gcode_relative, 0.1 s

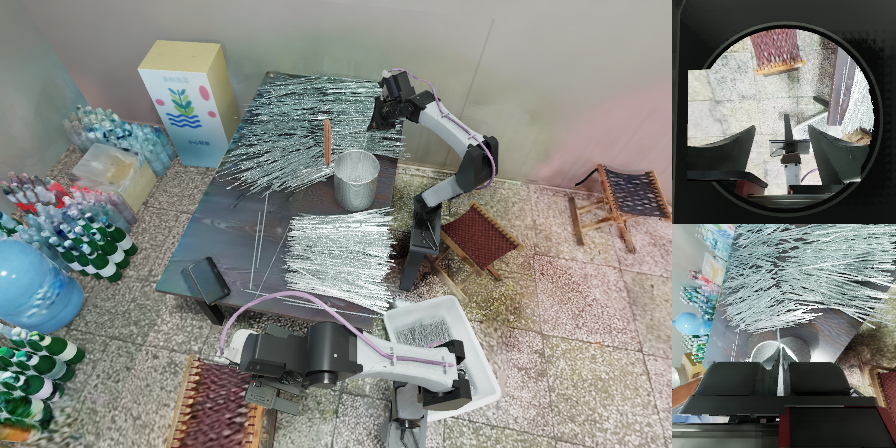R 243 -490 736, 60 -45 -66, -79 -44 -42, 3. L 281 348 805, 49 -2 -87, -1 -100 2, 87. Camera 148 500 1594, 12 -56 -82, -98 -21 0

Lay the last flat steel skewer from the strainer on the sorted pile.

T1 G91 G1 X-0.4 Y-0.3 Z-0.5 A0.0 B0.1 C-0.2 S0.0
T2 G91 G1 X0.0 Y0.0 Z0.0 A0.0 B0.0 C0.0 S87.0
